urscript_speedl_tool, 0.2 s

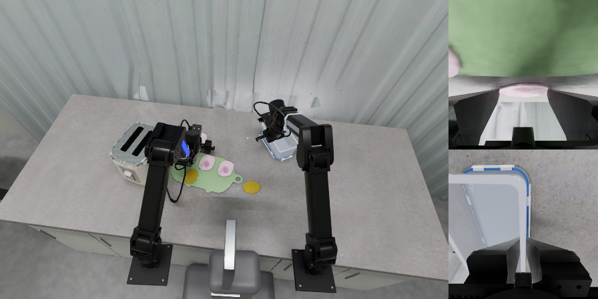R 230 918 690, -2 96 27, -93 9 -37, 6. L -100 974 713, 13 60 79, -99 0 16, 64. Camera 984, 2 82 57, 100 -2 0

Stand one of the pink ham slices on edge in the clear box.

speedl(in_tool([0.000, 0.000, 0.000, 0.00, 0.00, 0.01]), a=5) # right
rq_move(255) # right
speedl(in_tool([-0.011, 0.002, -0.006, 0.00, 0.00, 0.00]), a=5) # left
rq_move(123) # left
